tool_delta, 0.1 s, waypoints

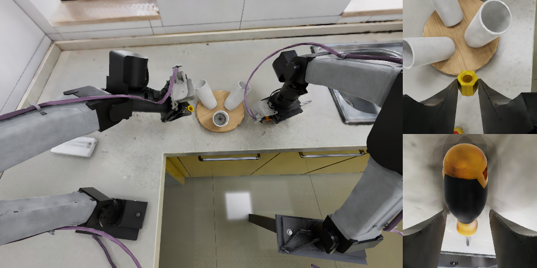R 292 542 331, 7 100 4, -39 -1 92, 52. L -62 419 273, 81 53 26, 16 23 -96, 25. Camera 555, -4 91 41, 100 5 0

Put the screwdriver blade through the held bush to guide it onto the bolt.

R500500500501500501501 L546539511491536514475
